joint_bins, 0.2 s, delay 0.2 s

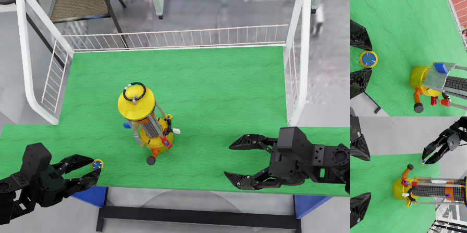R joints -61 -76 106 -99 -53 -19 39, 371 -174 113, 13 86 -49, 99 -17 -4, 58. L joints -1 75 -40 -135 65 32 20, 352 167 62, 53 -41 -74, -61 -79 0, 33. Camera 160 -200 874, 38 19 -91, 10 -98 -16

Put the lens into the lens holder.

131 134 129 132 126 126 128 119 123 119 130 128 139 133 131 0
